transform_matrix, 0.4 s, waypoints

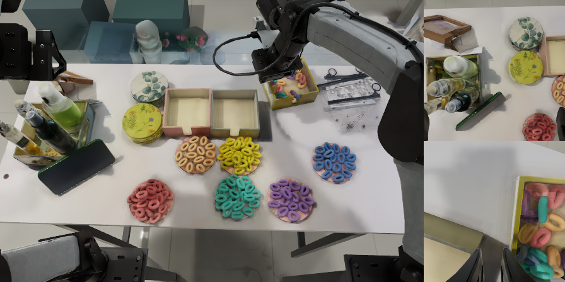R 439 -51 81, 18 18 -97, 35 -93 -11, 17. L 273 352 325, 49 -1 -87, -1 -100 0, 98. Camera -23 52 679, 43 4 -90, 3 -100 -2
right matrix: 0.921 0.346 0.177 0.439 0.315 -0.932 0.180 -0.051 0.228 -0.110 -0.967 0.081; gripper: 0.017
left matrix: 0.872 -0.012 0.490 0.273 -0.010 -1.000 -0.007 0.352 0.490 0.001 -0.872 0.325; gripper: 0.098

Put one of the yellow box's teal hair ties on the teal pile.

right matrix: 0.888 0.420 0.186 0.482 0.381 -0.900 0.212 -0.081 0.257 -0.117 -0.959 0.066; gripper: 0.016
left matrix: 0.871 -0.013 0.491 0.273 -0.010 -1.000 -0.007 0.352 0.491 0.001 -0.871 0.325
